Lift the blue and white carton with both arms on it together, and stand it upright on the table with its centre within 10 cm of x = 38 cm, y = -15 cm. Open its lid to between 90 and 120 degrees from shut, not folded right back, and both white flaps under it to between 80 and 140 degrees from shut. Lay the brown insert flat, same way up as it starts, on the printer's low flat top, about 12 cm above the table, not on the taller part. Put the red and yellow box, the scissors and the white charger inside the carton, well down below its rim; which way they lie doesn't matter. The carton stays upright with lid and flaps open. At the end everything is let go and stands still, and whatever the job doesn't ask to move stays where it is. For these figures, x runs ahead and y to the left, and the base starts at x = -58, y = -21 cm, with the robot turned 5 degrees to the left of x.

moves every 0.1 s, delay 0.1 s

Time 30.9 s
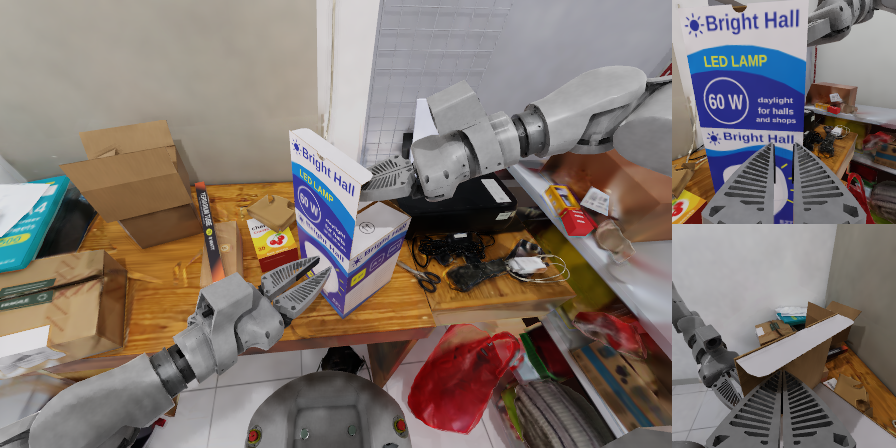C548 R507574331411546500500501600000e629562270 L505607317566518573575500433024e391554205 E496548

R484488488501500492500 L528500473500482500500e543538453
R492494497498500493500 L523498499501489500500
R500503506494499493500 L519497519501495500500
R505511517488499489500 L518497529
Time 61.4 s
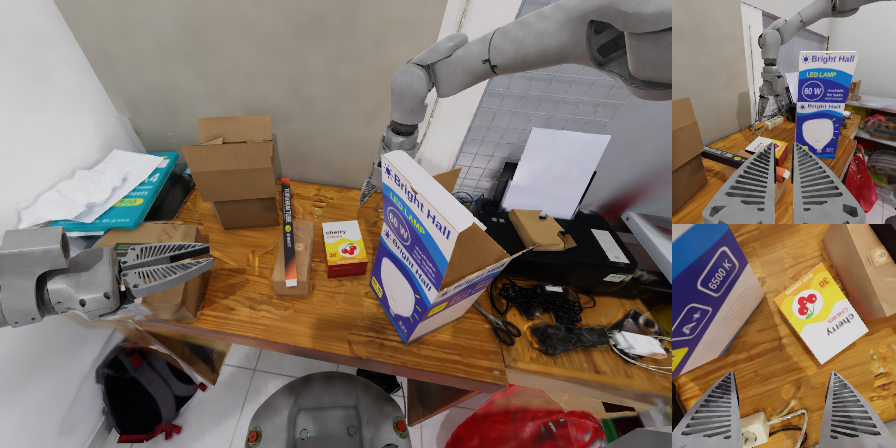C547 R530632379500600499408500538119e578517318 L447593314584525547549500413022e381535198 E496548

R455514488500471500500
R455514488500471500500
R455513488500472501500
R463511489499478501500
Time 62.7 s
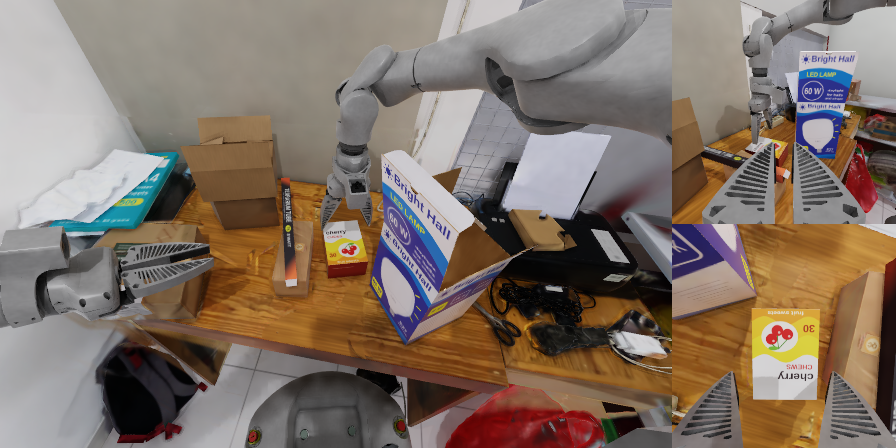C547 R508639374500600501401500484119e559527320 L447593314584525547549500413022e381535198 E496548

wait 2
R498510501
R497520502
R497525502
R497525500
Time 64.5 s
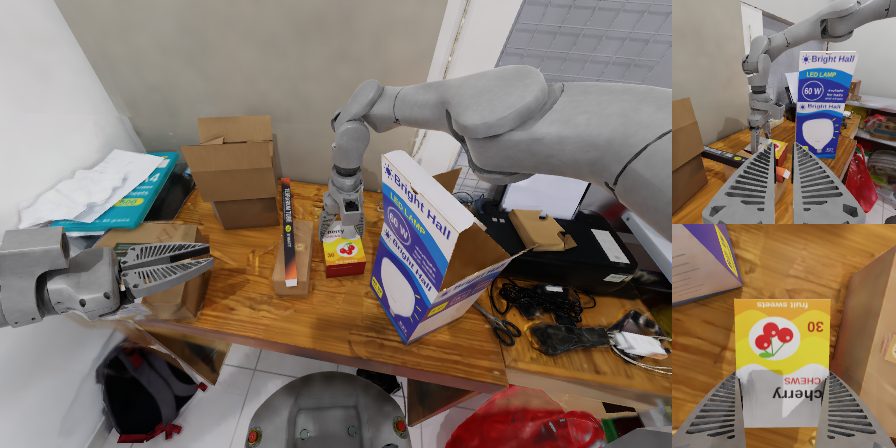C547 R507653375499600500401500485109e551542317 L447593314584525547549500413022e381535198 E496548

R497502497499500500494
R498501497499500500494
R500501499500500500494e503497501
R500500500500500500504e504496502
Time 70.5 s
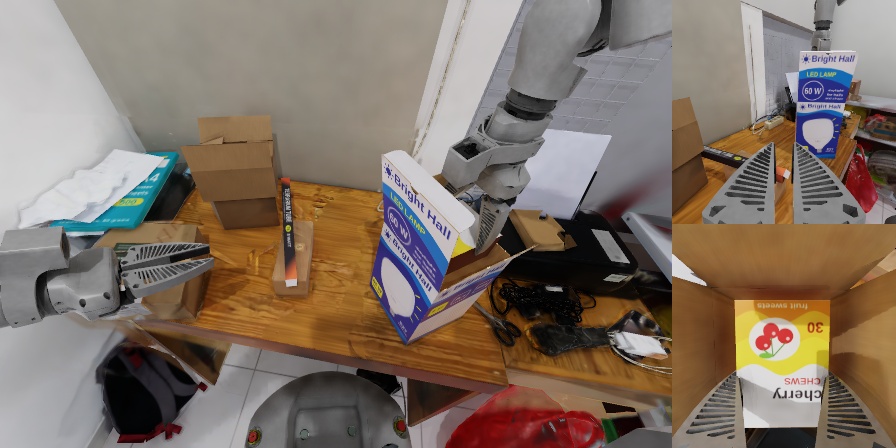C547 R564604343501600501459499591108e616484286 L450596323585525546547500412022e381537208 E496548

R497554496
R498553497
R499553498e502536518
R499553499e502540517
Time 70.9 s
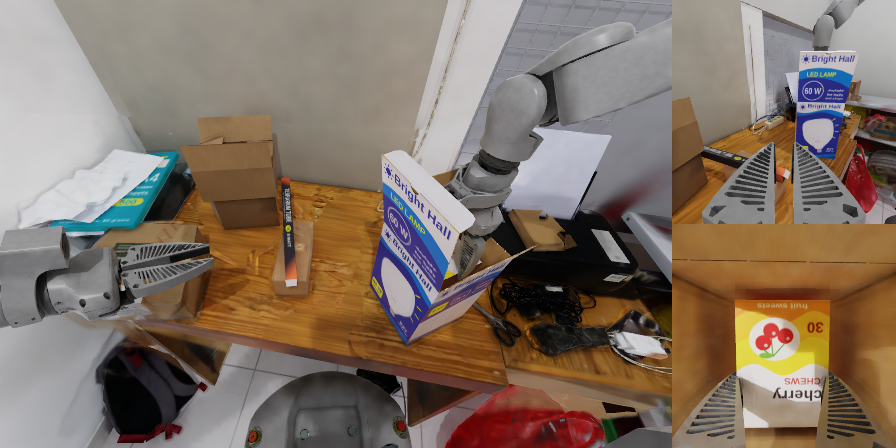C547 R564625343500600501459499591108e617495293 L450596323585525546547500412022e381537208 E496548

R499556495
R500550496
R500545498
R499532499
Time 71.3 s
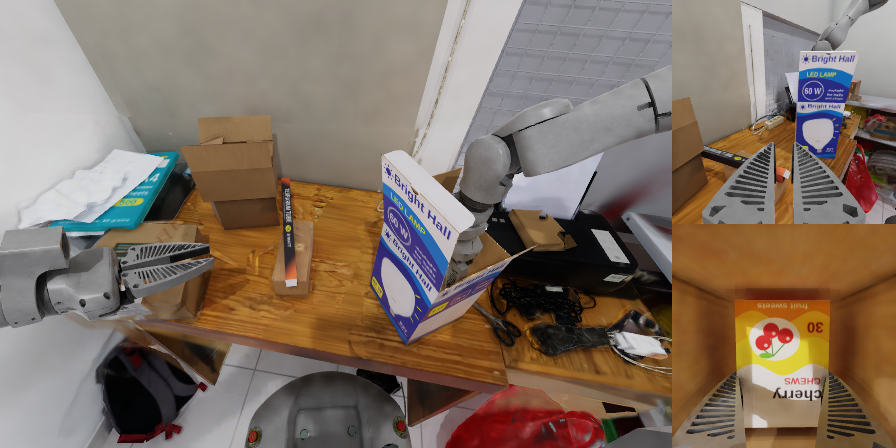C547 R561642335500600500457499590108e614505294 L447593314584525547549500413022e381535198 E496548

R499521499e500518504
R499514502e501515502
R500514499
R499508500500500500514
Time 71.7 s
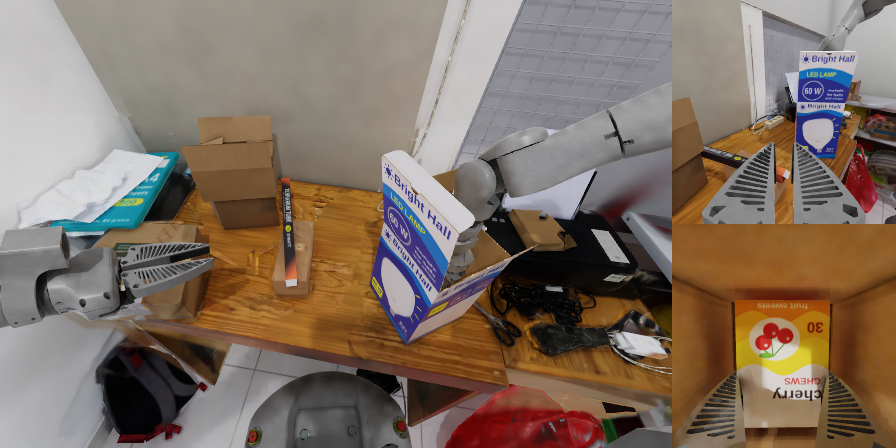C547 R561651335500600500457500590108e613512296 L447593314584525547549500413022e381535198 E496548

R499502503500500500513
R499499504501500500509
R498498503
R498498502
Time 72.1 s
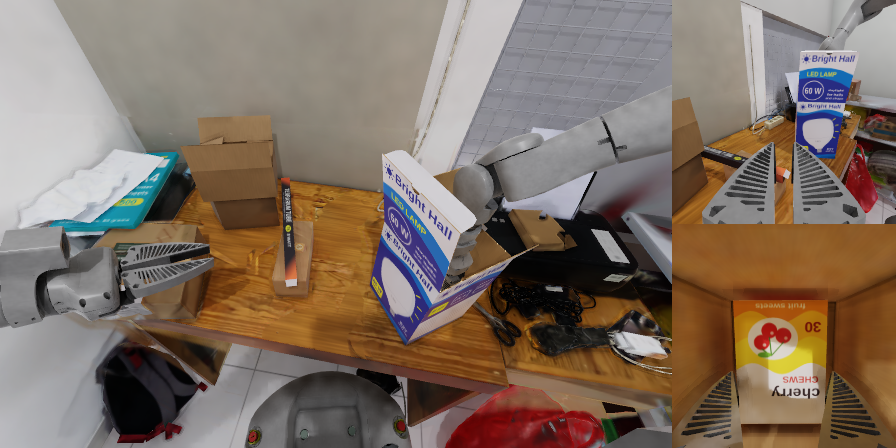C547 R561652335500600500457500590119e613513297 L447593314584525547549500413022e381535198 E496548

R498498503
R498498503
R498499502
hold
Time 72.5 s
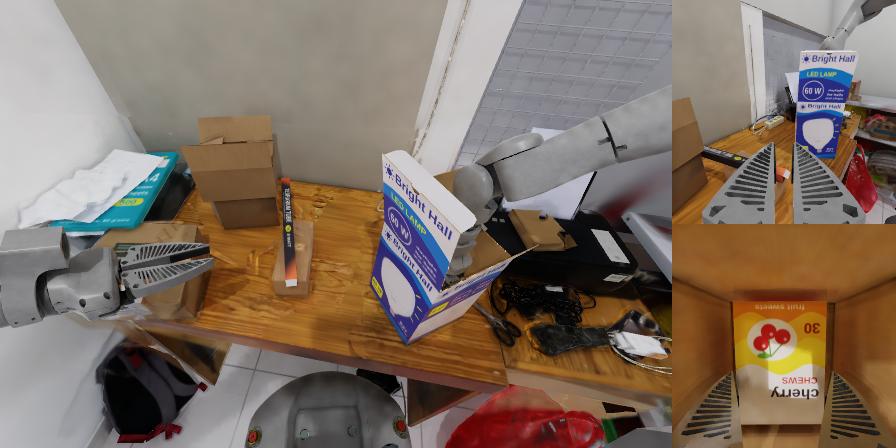C547 R561652335500600500457500590119e613513296 L447593314584525547549500413022e381535198 E496548

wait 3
R500488500
R500477500
R502461499
R503451498
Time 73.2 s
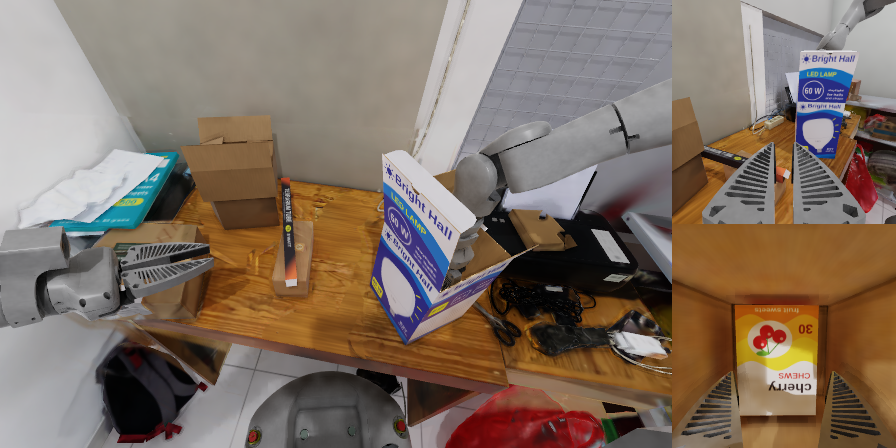C547 R560646336500600501457499590119e614509295 L447593314584525547549500413022e381535198 E496548

R501445500
R500443500e512484477
R500443500e512488477
R499443503
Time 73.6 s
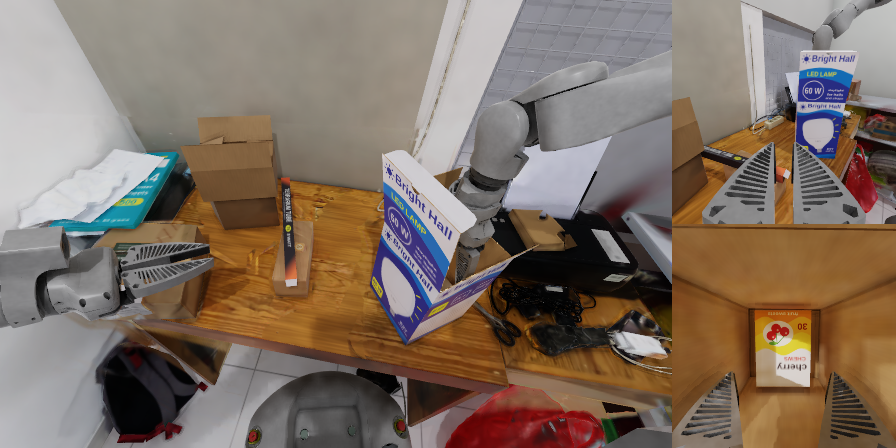C547 R564628341501600499459501591119e620504293 L450596323585525546547500412022e381537208 E496548

R499442503
R498442501
R500445502501502501500
R502447503501503501500
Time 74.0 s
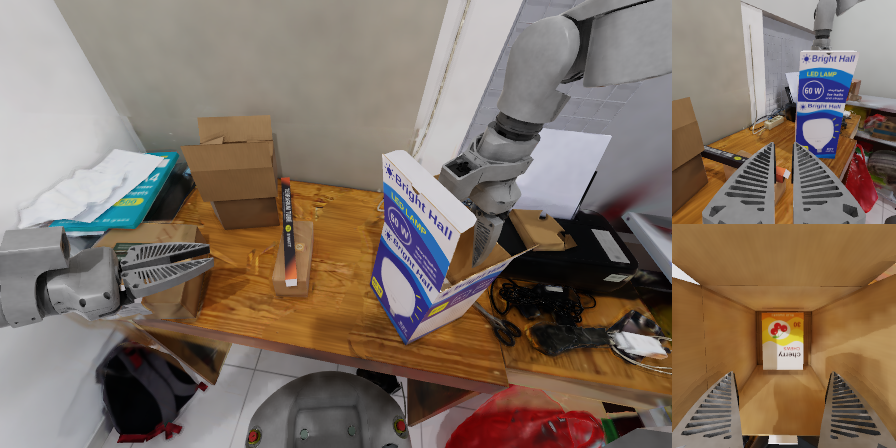C547 R564606342501600500460500591119e622498286 L450596323585525546547500412022e381537208 E496548

R510455508504511500494
R517462511506517499494e501479481
R524470510507522499488e500479481
R528472514509525498488
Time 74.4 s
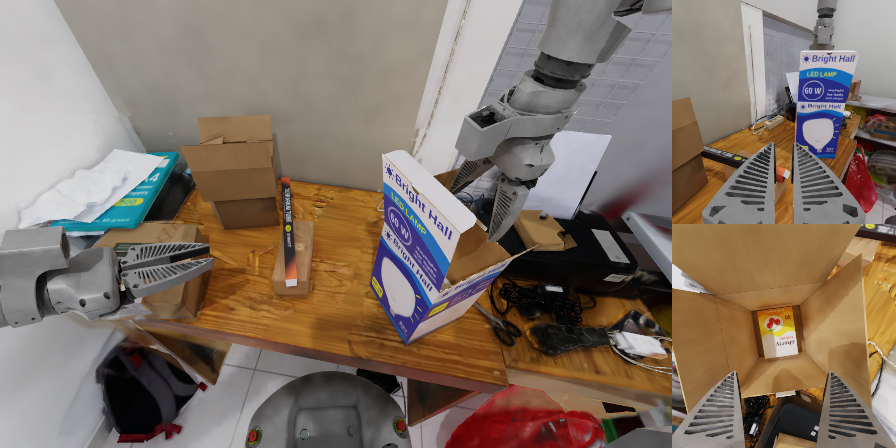C547 R569590345502600505476495597111e623492280 L450596323585525546547500412022e381537208 E496548

R528474514509525498488
R528477511508524498488
R521482508506519499488
R515486506504514499488
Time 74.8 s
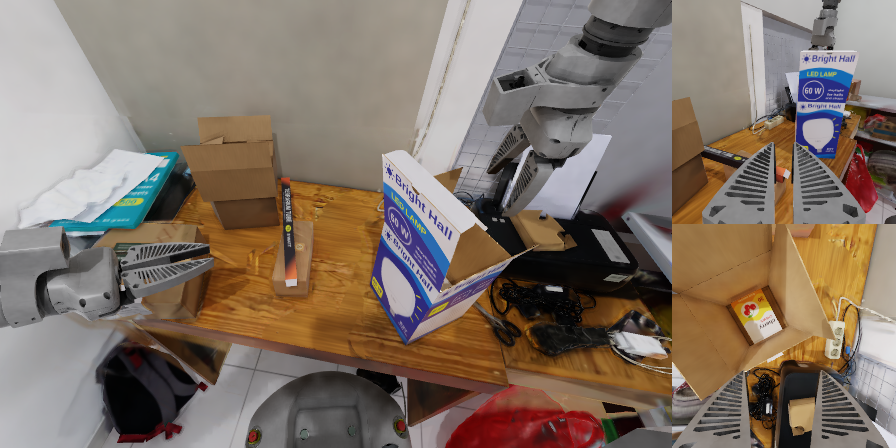C547 R580580350508598515508484598089e623488276 L450596323585525546547500412022e381537208 E496548

R507494502502507500488
R502499500500503500488
R499501498499501500488e498495499
R500501499499500500488
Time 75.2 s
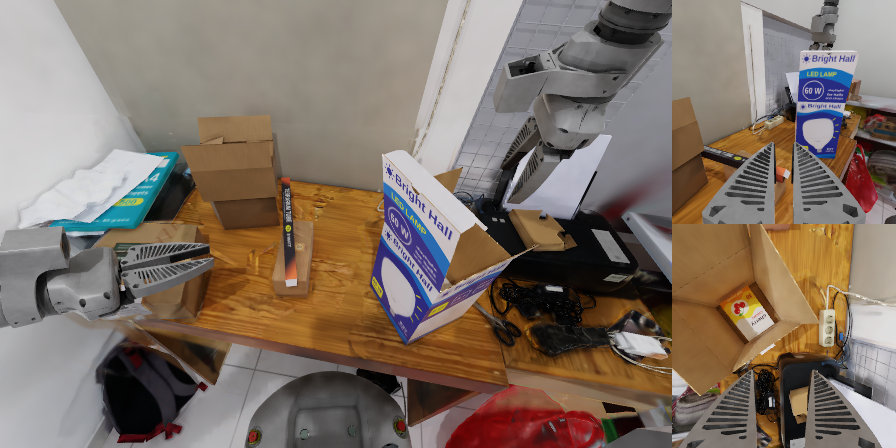C547 R583577351510598518517481597068e623487275 L450596323585525546547500412022e381537208 E496548

R501502499499500500488
R500502498500500501488
R500501499500500500493
hold
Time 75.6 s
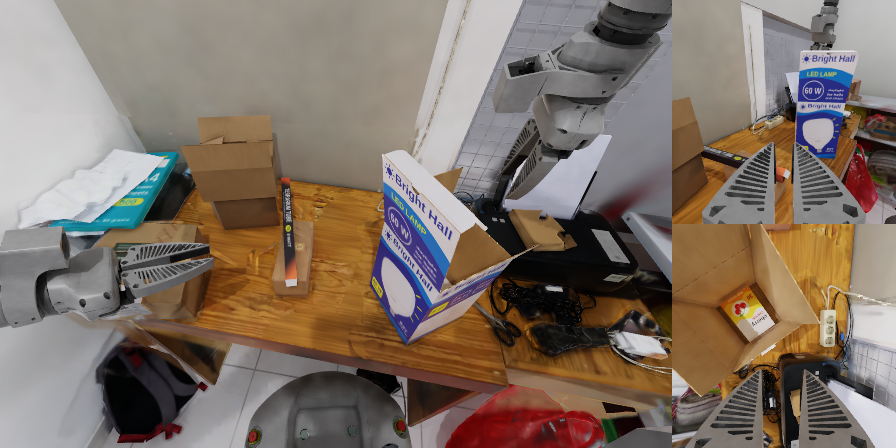C547 R582578351510598517517481597049e622486275 L450596323585525546547500412022e381537208 E496548

hold
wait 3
B502501494
B502500489
B502500484
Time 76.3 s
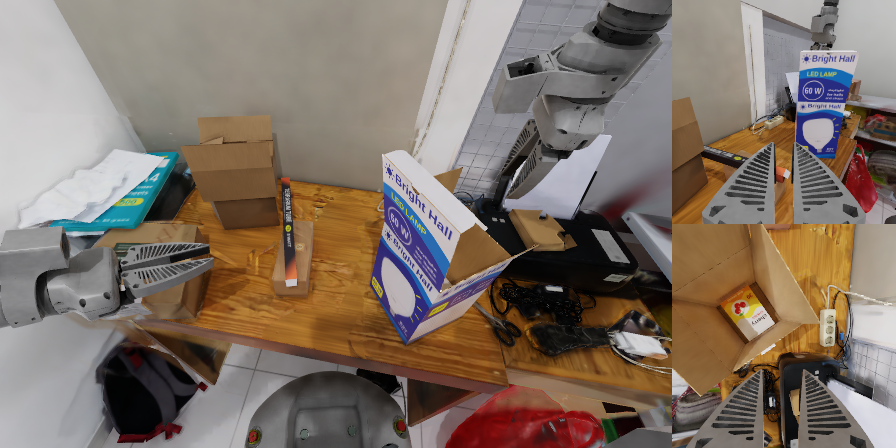C547 R583578351511598517517481597048e622486275 L450596323585525546547500412022e381537209 E496548

B502500481
B503500480
B503500480
B503500481
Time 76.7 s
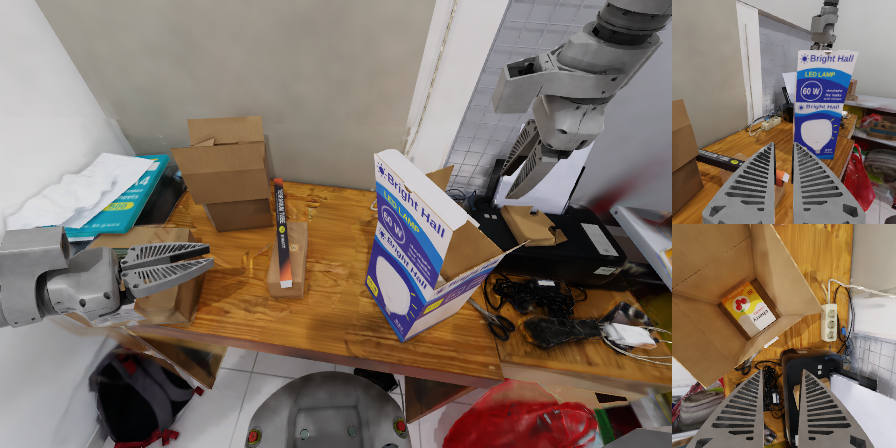C547 R580575344510598517516481597048e621483269 L447593314585525547549500413022e380534198 E496548

B502500481
B502500481
B502500480
B502500480
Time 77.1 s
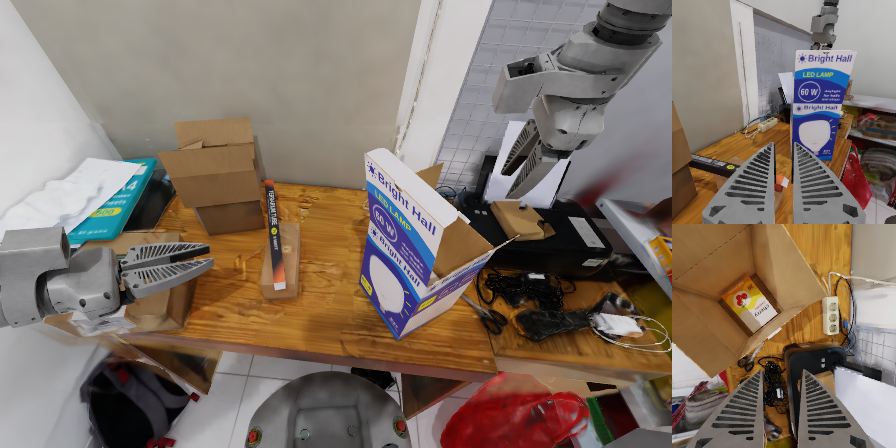C548 R583579346511598517518481597048e622487270 L450598319586525545547500412022e380539205 E496548

B502500480
B502500481
B502500481
B502500481
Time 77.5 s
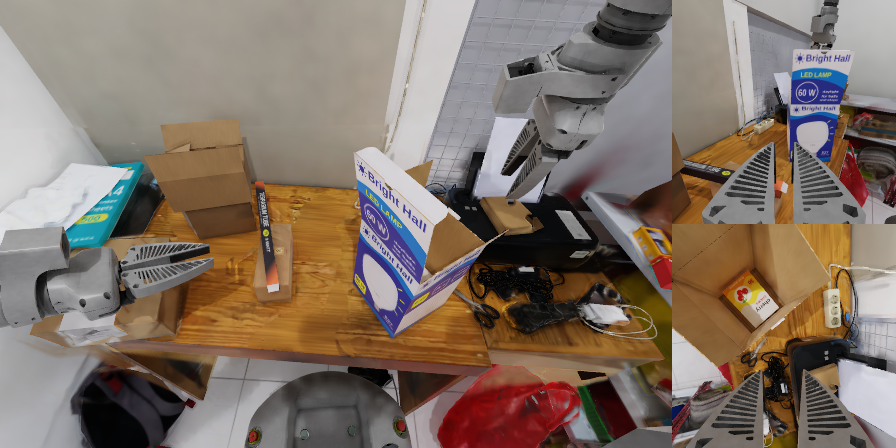C548 R584579346511598517518481596048e622487270 L450598319586525545546500411022e380539205 E496548

B502500481
B502500480
B502500480
B503500480
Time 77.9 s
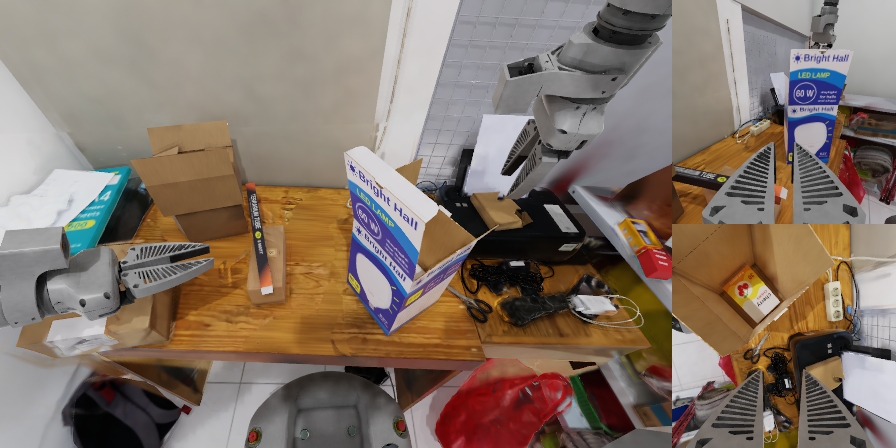C548 R583579346511598517518481597048e622487270 L450598319586525545547500412022e380539205 E496548

B503500480
B503500481
B502500481
B502500481
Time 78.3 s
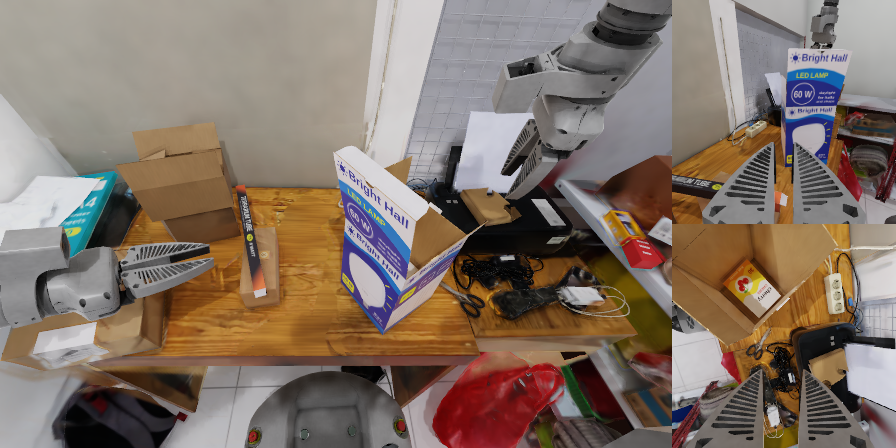C548 R584579346511598517518481596048e622487270 L450598319586525545546500411022e380539205 E496548

B502500481
B502500480
B502500480
B502500480
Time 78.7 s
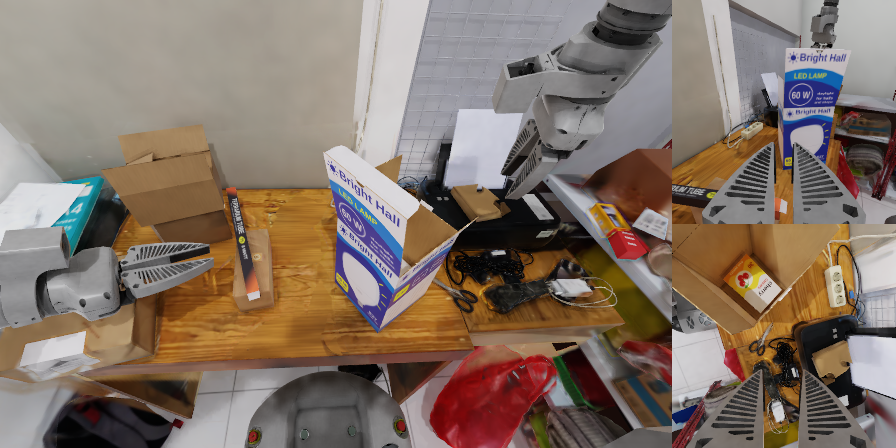C548 R580578346511598517517481597048e620487271 L447597319585525546547500412022e378538204 E496548

B502500481
B502500486
B502500492
hold
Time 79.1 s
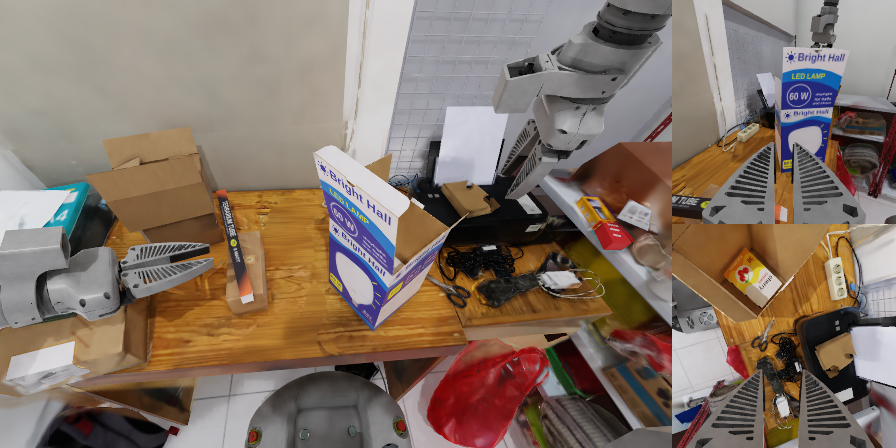C548 R579578347510598517517481597048e620487272 L447597318585525546548500412022e379538203 E496548

hold
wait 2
R498510499497504503500
R495519498495508506500
R496544496494512507500
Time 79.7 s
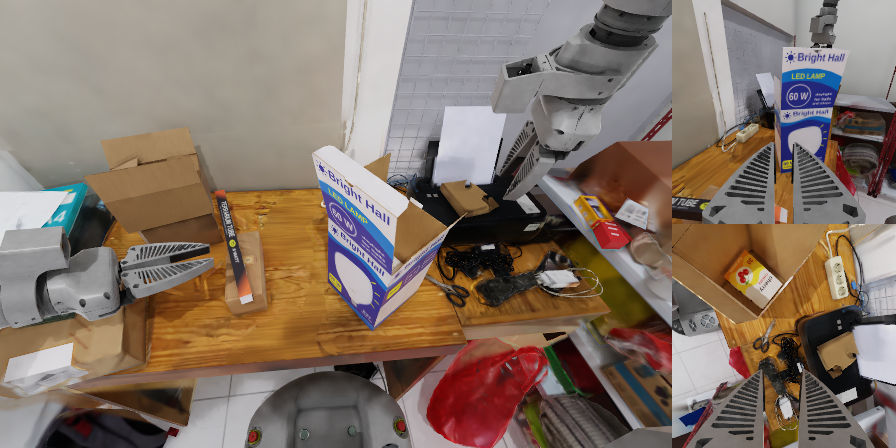C548 R578580347508599515520483597048e620489273 L446597318585525546548500412022e379538202 E496548

R498564495493515507500
R500570492493514505500
R502566492495511503500
R503568492496510503500e502531512
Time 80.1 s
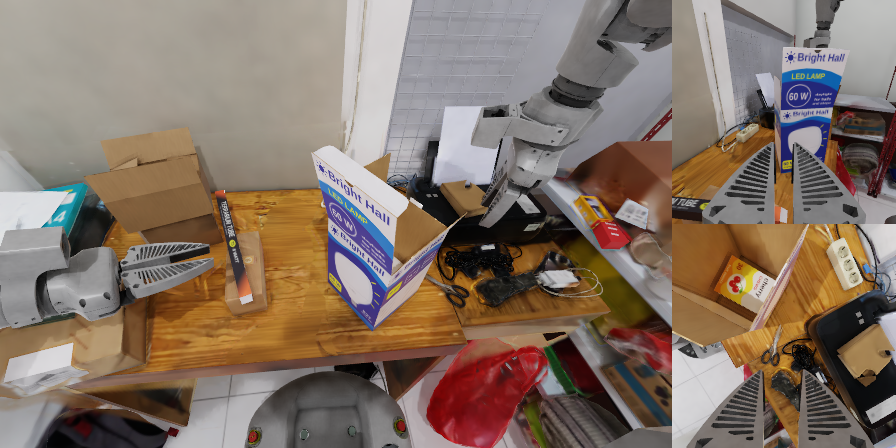C548 R577601347502600509538491592048e621501281 L446597318585525546548500412022e379538202 E496548

R504571492496511503500e501530511
R504572494496511502500
R502573494497511502500
R502573492497510502500
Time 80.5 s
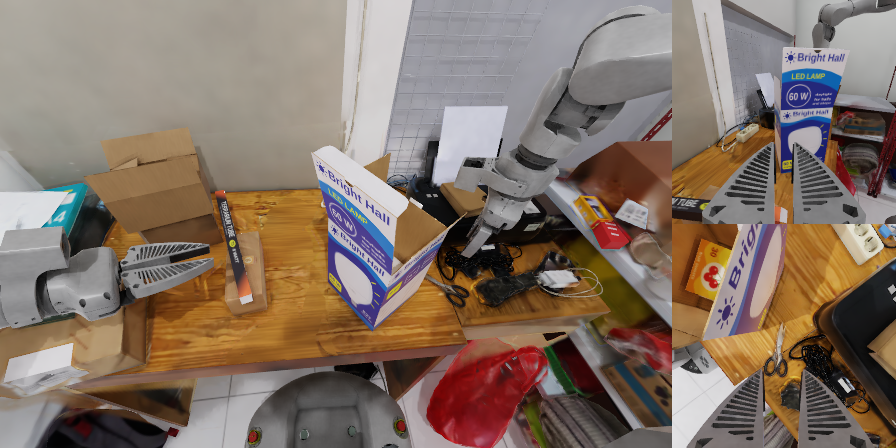C548 R578627347500600506552495585048e621513285 L446597318585525546548500412022e379538202 E496548

R502571491496510503500
R502555493497508502500
R502542495498506501500
R499522497
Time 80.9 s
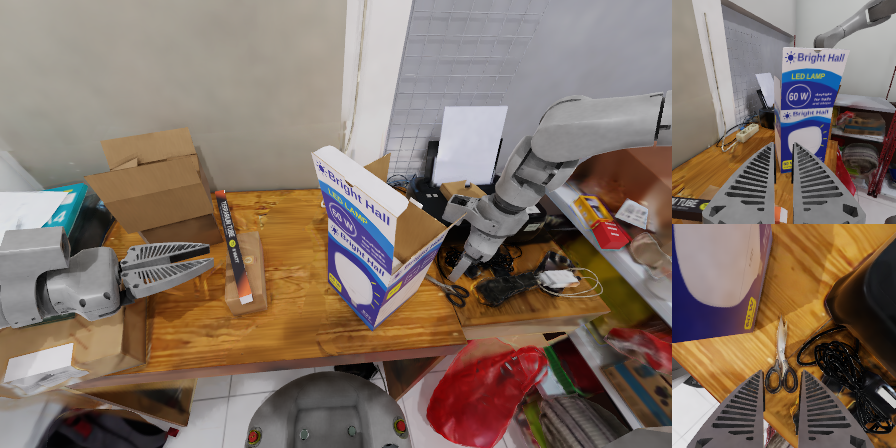C548 R580651345498600503562499578048e620523289 L446597318585525546548500412023e379538202 E496548

R499508498
R498501501
R498500501
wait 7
R501509500
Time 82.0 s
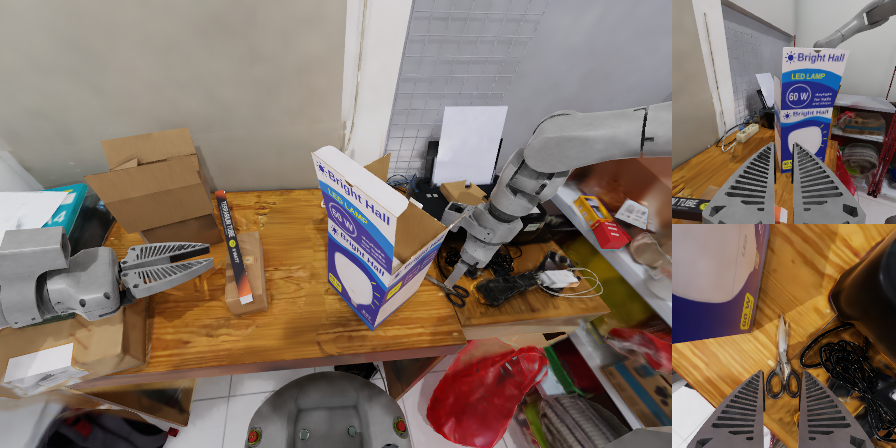C548 R579655345498600502564500577048e619526290 L446597318585525546548500412023e379538202 E496548

R501518500
R502525498500499500500
R503526498
R504522498
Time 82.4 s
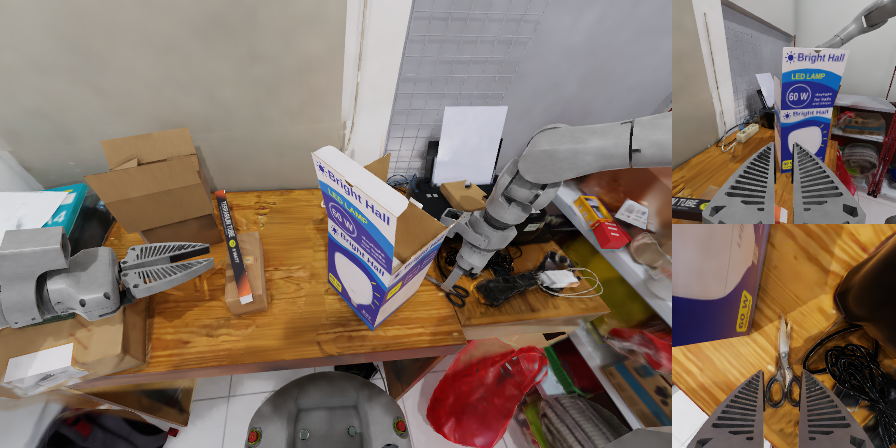C548 R579661345496600502563501577048e619528291 L446597318585525546548500412023e379538202 E496548

R504517498
R504515499
R504514500
R503509501500499499495
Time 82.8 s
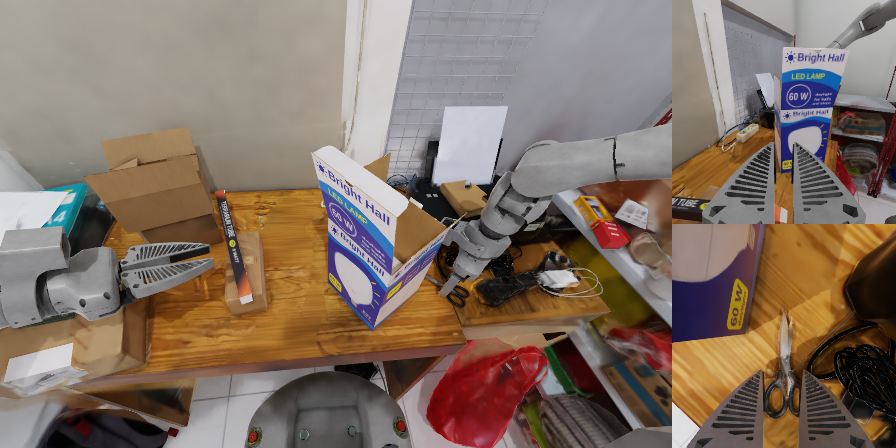C548 R579668344496600502563501577048e618530292 L446597318585525546548500412023e379538202 E496548

R502503501500499499495
R502501502500499499490
R503501502500500499490
R503501501500500499490e501504498
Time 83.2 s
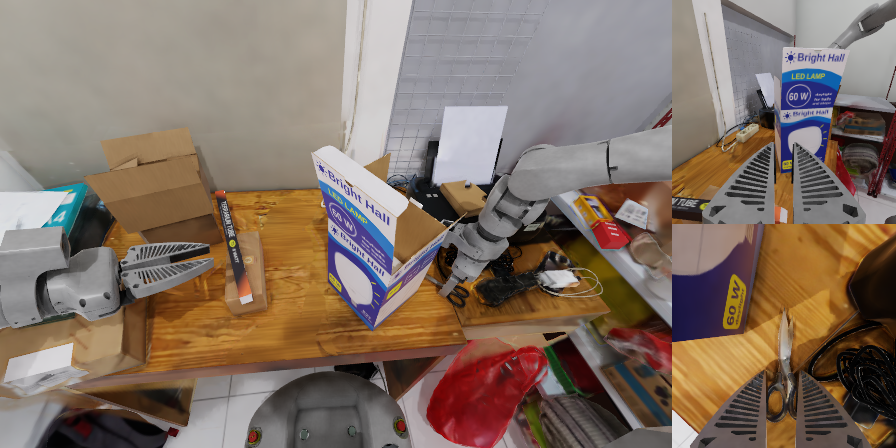C548 R579669344497600502563501578036e617531293 L446597318585525546548500412023e379538202 E496548

R502500500500500500490e502504497
R504502497500500500490
R501501497500500500490
R501501498499500500495
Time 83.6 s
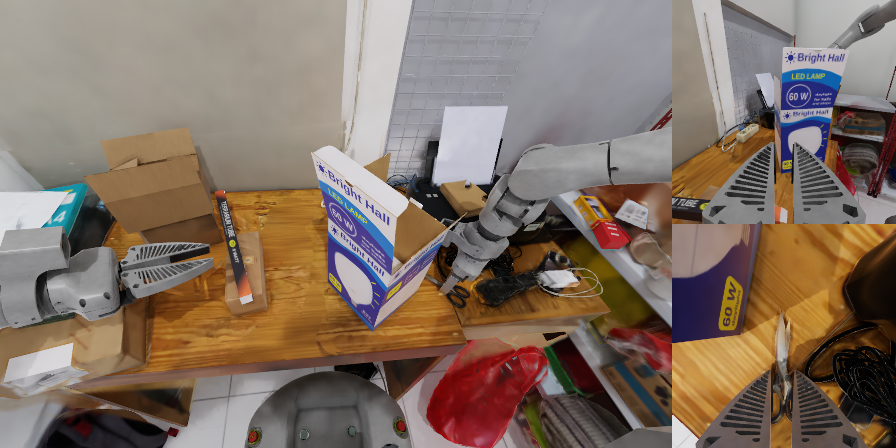C548 R579669345497600503563500578025e617532292 L446597318585525546548500412023e379538202 E496548

R501501498499500500495
R501501498499500499495
R501501498500500499505
R501501498
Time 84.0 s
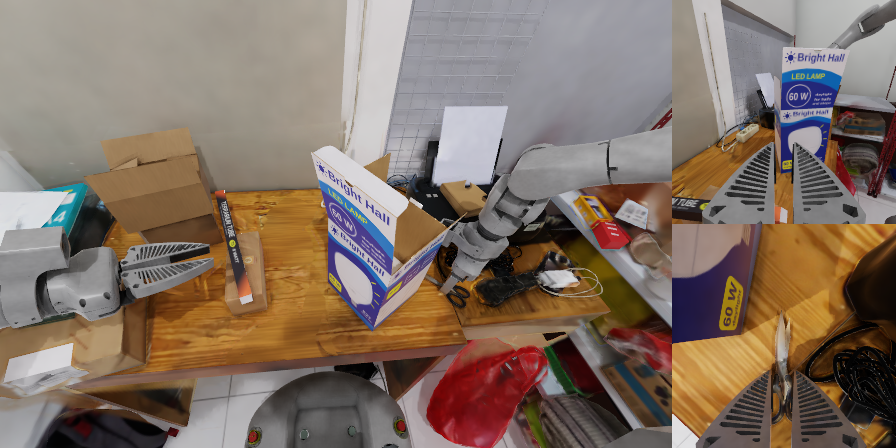C548 R579669345497600502563500578025e617532292 L446597318585525546548500412023e379538202 E496548

R501501498
hold
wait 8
R503488499
R505475499
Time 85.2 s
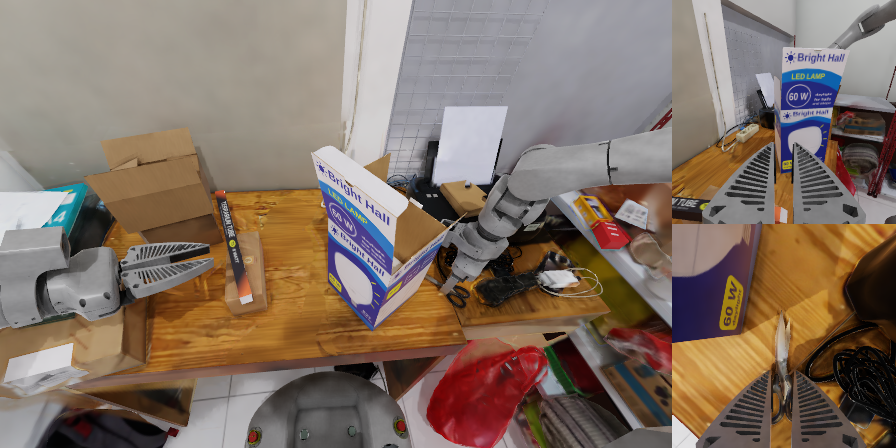C548 R580668344497600502563500578025e618531292 L446597318585525546548500412023e379538202 E496548

R505460503
R505452505501499500500
R504446507501498500500
R502443509501497500500
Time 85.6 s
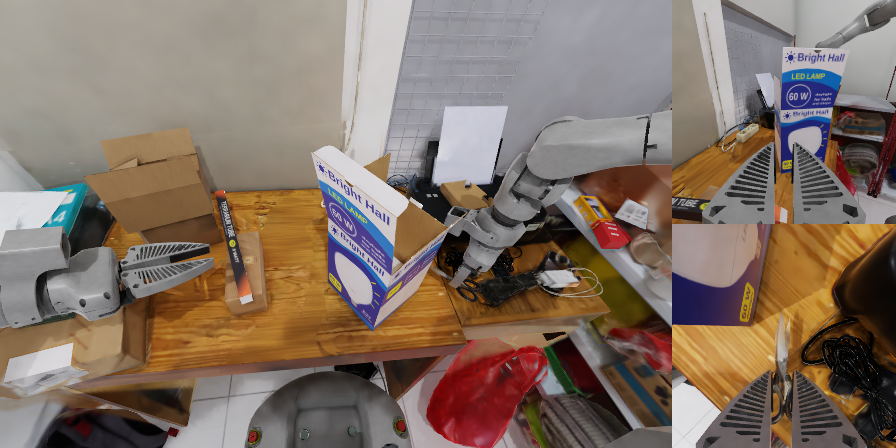C548 R581654343498600501562501578025e620526288 L446597318585525546548500412023e379538202 E496548

R500435511502495500500
R499428511502494500500
R498424512502494500500
R498424513502494500500
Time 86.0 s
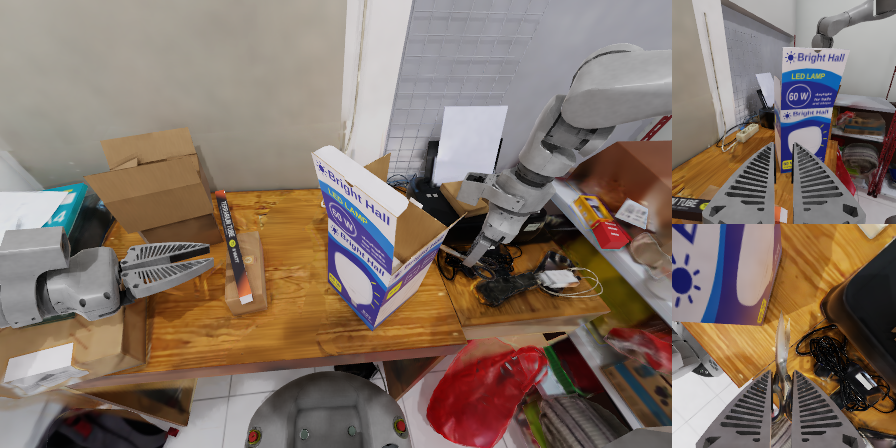C548 R581630344497600500556501583025e622516284 L446597318585525546548500412023e379538202 E496548

R498424513503494500500
R498424513503494500500
R497424513503494500500
R496425513503494500500
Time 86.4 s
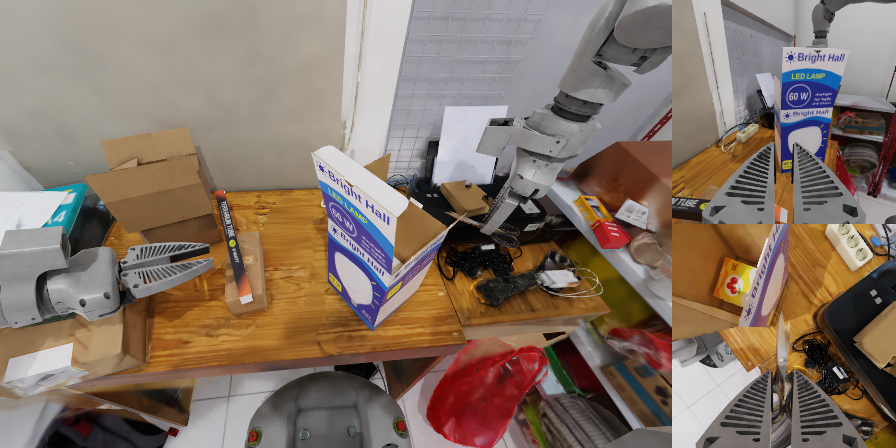C548 R580602346496600500549502587025e621503281 L446597318585525546548500412023e379538202 E496548

R486435511503493500500
R477446509503493500500e483460500
R461463504503492500500e479466508
R451475500502491500500
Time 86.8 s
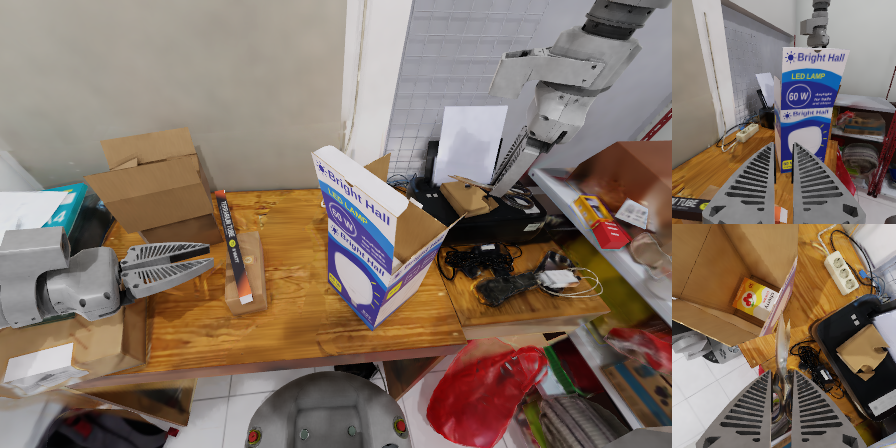C548 R573580348495600502541500591025e616489281 L446597318585525546548500412023e379538202 E496548

R440489496501491500500
R435500493500492500500
R433506490500492500500
R434507490500491500500
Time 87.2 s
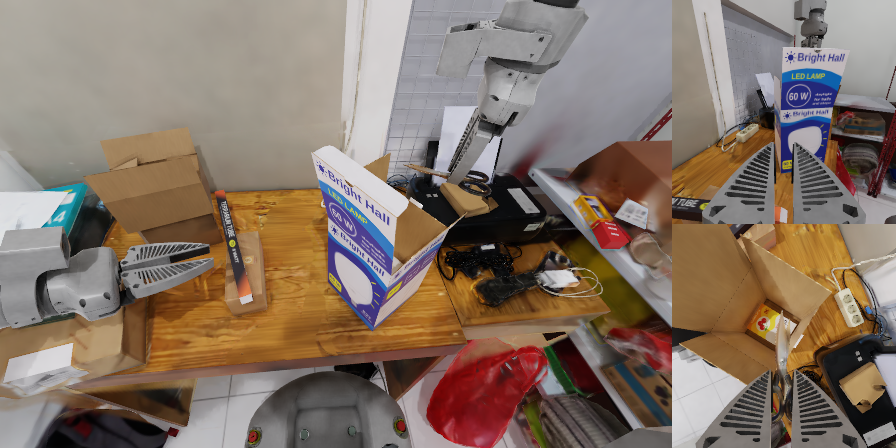C548 R548575347493600504530498595025e606481289 L446597318585525546548500412023e379538202 E496548

R449516492499493500500e468490522
R463524495500495500500e474494517
R479534499501497500500
R489543498
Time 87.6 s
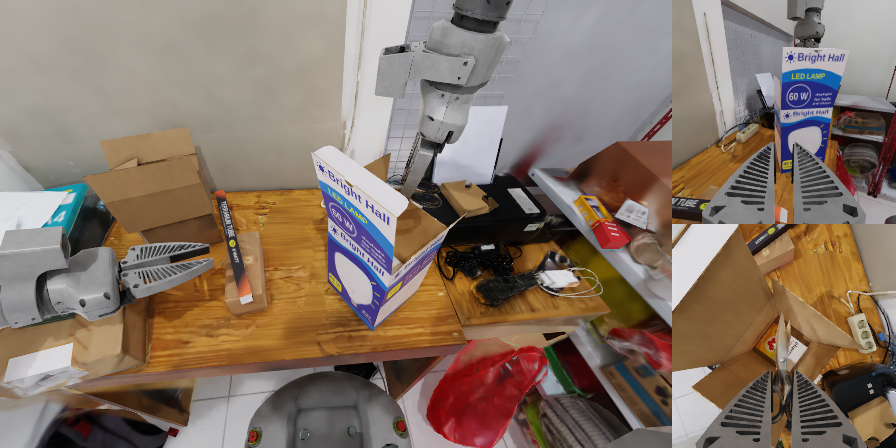C548 R530582345493600504523498597025e596480297 L446597318585525546548500412023e379538202 E496548

R495542497
R497537496
R498521497e497505505
R498508497e496498501
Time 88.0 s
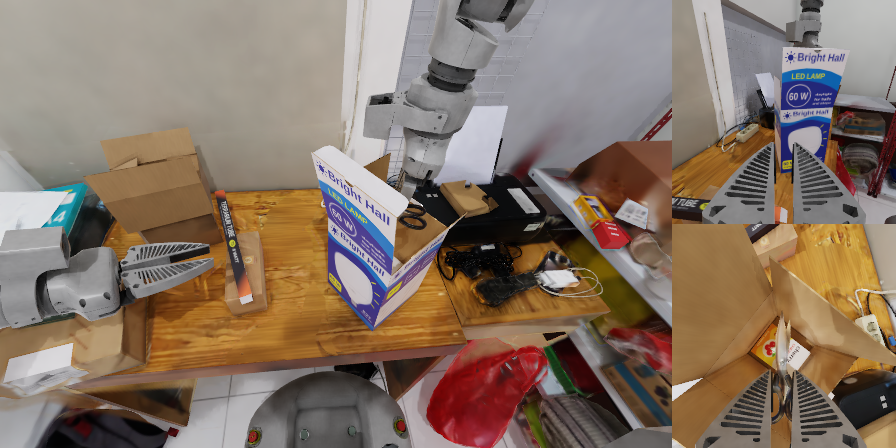C548 R529597345493600504522498598025e595485302 L446597318585525546548500412023e379538202 E496548

R497499500
R497498500
R497499500
R498499500
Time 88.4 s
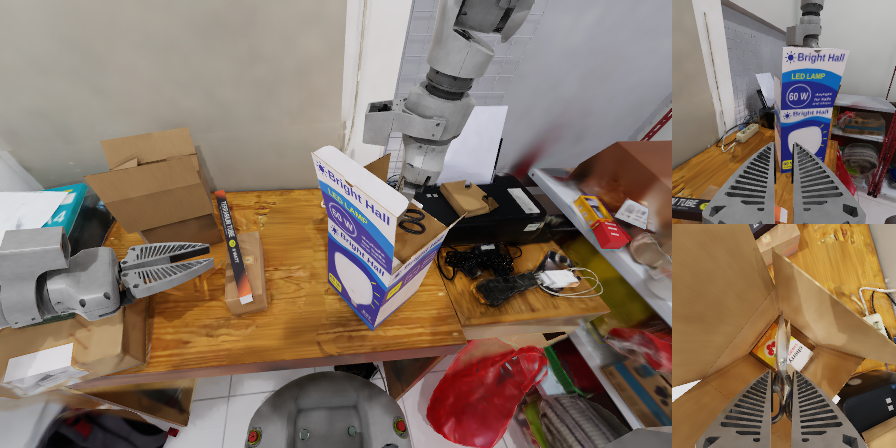C548 R529598344493600503522498598025e595485302 L446597318585525546548500412023e379538202 E496548

R498498501
R498498501
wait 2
R500503499497496500500
R501508498495492500500
R502531498496495500500
R502551498
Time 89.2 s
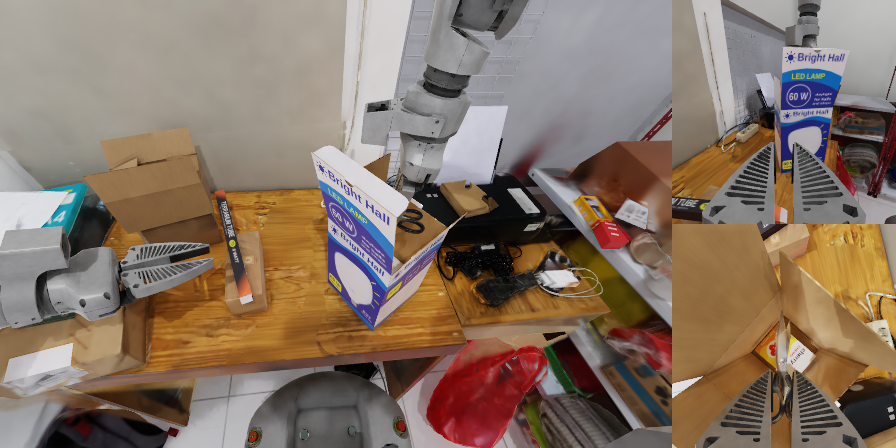C548 R528600344492600500515501599025e594487303 L446597318585525546548500412023e379538202 E496548

R503560496
R502561494
R501561493e501543516
R501561494e501546515
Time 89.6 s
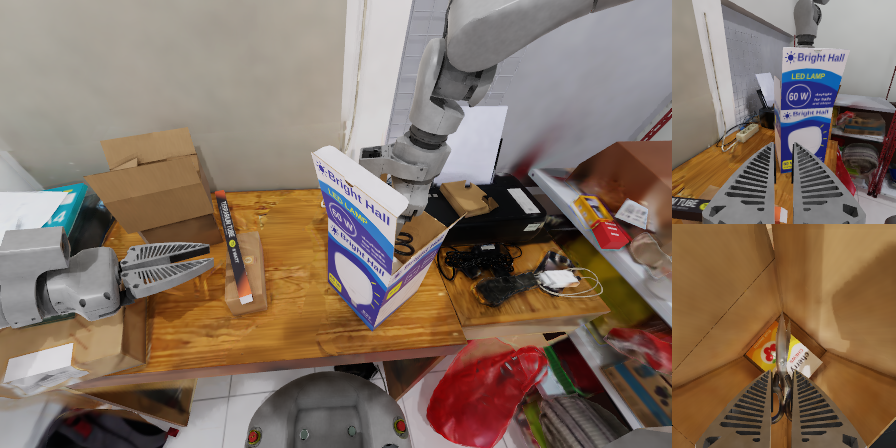C548 R528623345492600500515502599025e594499310 L446597318585525546548500412023e379538202 E496548

R503559495
R502555496
R502541496
R502529496
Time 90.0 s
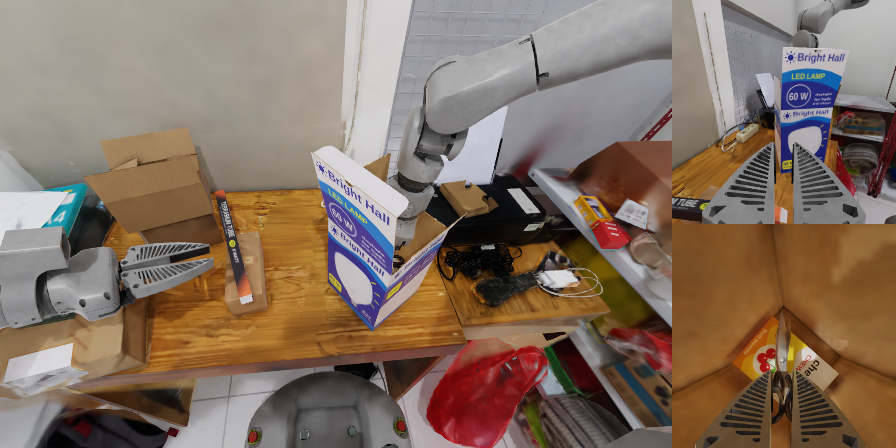C548 R528641344492600499515502599025e593511314 L446597318585525546548500412023e379538202 E496548

R502521498
R503519499
R504512499500499499517e502512500
R504507499500499499517e503508499
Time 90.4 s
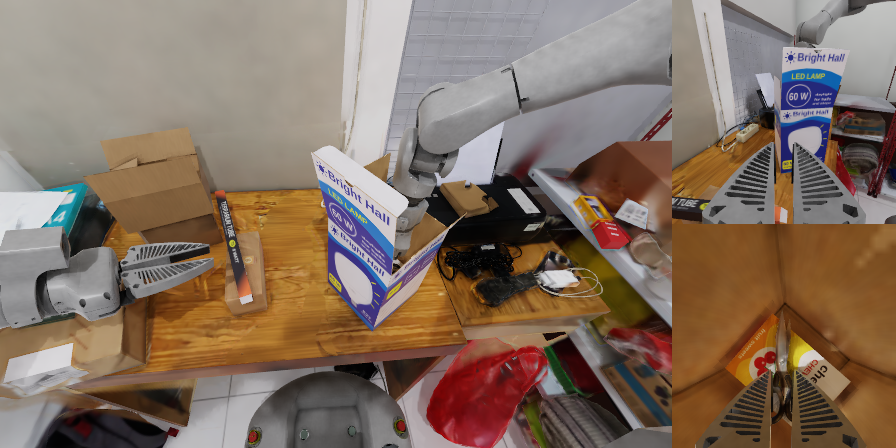C548 R528648344492600499515502599029e592517315 L446597318585525546548500412023e379538202 E496548

R503503498500500500512
R502502497
R502502498
R501502499
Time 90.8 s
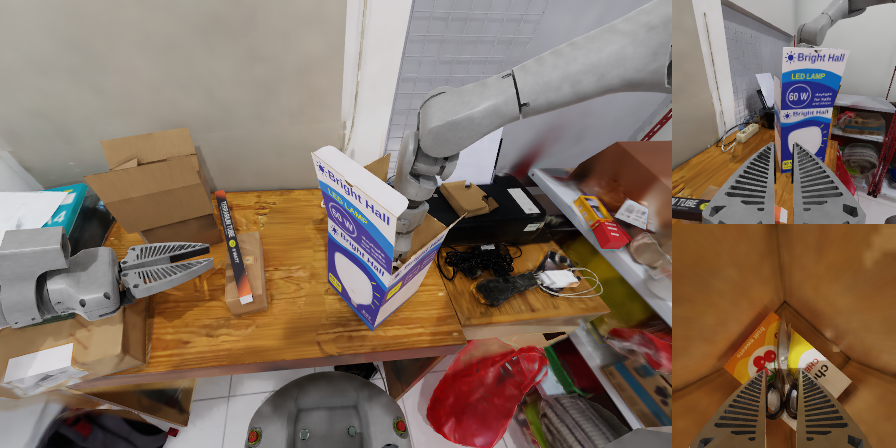C548 R528649344492600499515503599041e593518314 L446597318585525546548500412023e379538202 E496548

R501502500
hold
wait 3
R501486500
R501473500
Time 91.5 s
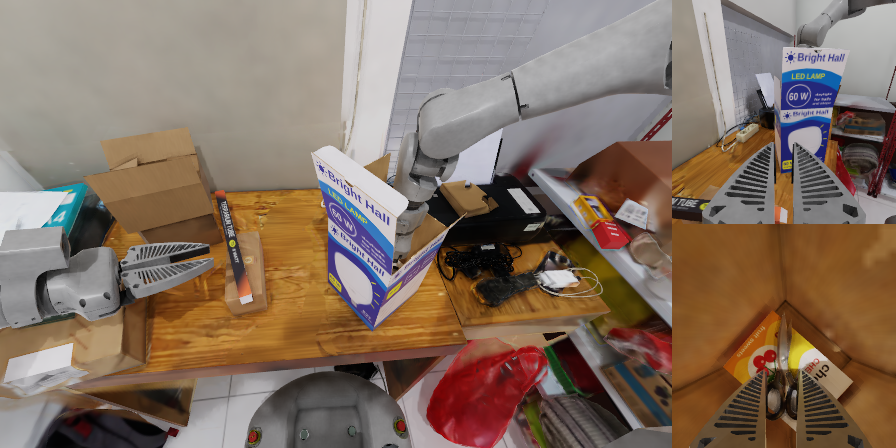C548 R528649343492600499515502599041e593517314 L446597318585525546548500412023e379538202 E496548

R499454501
R498443501
R498437502
R499436502e506471489
